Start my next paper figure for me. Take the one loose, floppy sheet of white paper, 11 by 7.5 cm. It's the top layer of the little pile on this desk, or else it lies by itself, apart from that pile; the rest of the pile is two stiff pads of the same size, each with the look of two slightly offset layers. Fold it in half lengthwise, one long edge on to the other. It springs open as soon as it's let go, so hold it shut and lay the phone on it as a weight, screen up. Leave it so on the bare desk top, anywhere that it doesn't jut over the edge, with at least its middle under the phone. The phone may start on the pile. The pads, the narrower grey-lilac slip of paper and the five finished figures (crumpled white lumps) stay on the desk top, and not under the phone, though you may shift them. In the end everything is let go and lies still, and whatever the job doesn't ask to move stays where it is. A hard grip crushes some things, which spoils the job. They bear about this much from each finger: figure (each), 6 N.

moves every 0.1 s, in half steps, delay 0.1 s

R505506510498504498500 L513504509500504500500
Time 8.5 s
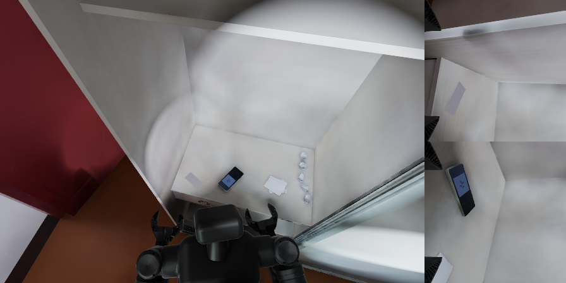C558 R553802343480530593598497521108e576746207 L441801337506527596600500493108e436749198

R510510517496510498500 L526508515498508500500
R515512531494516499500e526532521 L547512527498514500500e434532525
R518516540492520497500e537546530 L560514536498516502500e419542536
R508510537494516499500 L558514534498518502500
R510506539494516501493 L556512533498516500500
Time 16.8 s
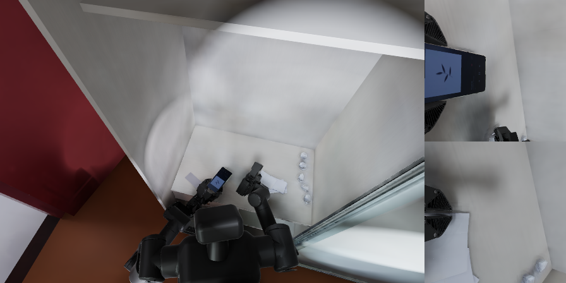C558 R565829394543571556579499439009e570794285 L500826379555543572579500439078e417792266

R454500545 L469486491502492500490
R445498552 L481490494
R445496552 L496496498
R445496552e476488557 L500494502
R447498552e480484558 L500494502
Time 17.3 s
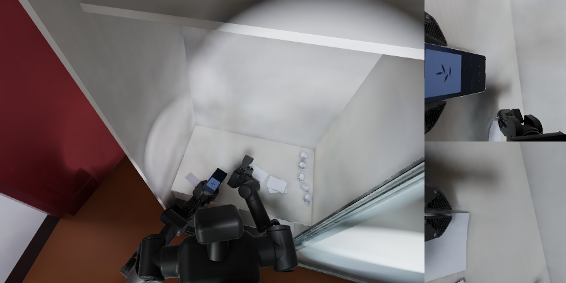C558 R552830406543571555579499439009e562793297 L496825378553542574581500442078e415790262

R453498549 L500496502
R452500545 L500496502
R465508534 L500496502
R478514520e503488526
R493516509e518492518
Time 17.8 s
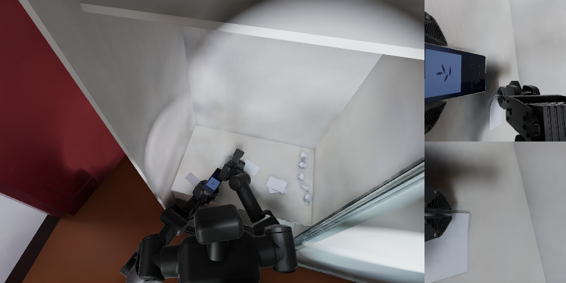C558 R543832415543571556579500439009e557790306 L496825378553542574581500442078e415790262

R500510504
R500506502502500500519
R500502502502500500519
R502500500500500500515
R502500500500500500506
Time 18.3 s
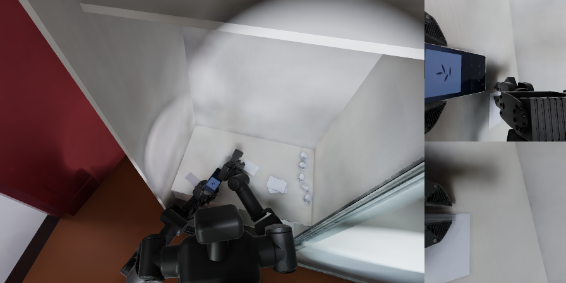C558 R543833416543570556579500439025e559789308 L496824378553542574581500442078e415790262

hold
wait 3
R500488500
R498476500
R500474502500498500509
R503476506500498500509e524490518
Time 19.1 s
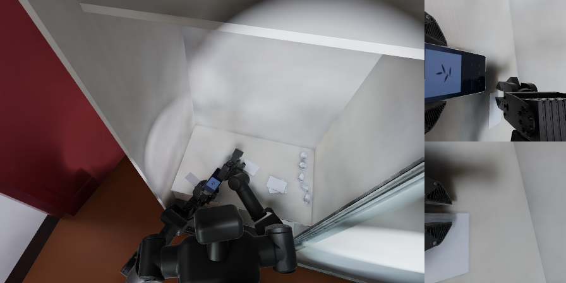C558 R542830415543571556580500440029e561788309 L496824378553542574581500442078e415790262

R510478521498492500515e537484526
R514476539498482498511
R521484552496474498513
R528496559494468499508
R536498557492468499511
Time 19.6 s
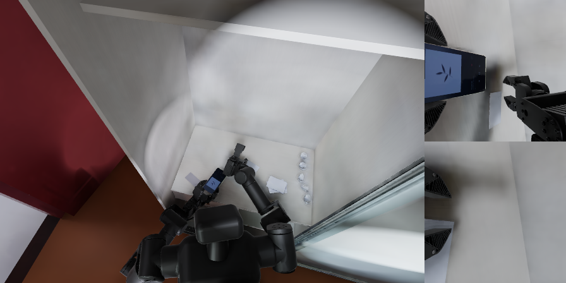C558 R545828424531574560590498457048e569783316 L496824378553542574581500442078e415790262

R535498551492468497508
R531496543490468497511
R528496533487468495508
R525494526487470495511
R524494518485470495508
